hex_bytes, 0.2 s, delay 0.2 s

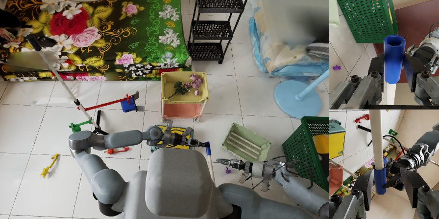R 303 1048 246, -87 38 32, -47 -82 -32, 37. L 252 1062 324, 97 18 -16, 13 -96 -25, 23. Camera 1535, 2 89 45, 100 -2 0

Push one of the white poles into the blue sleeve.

7F780E7D1800800800A088017F780280880F7F9FFF
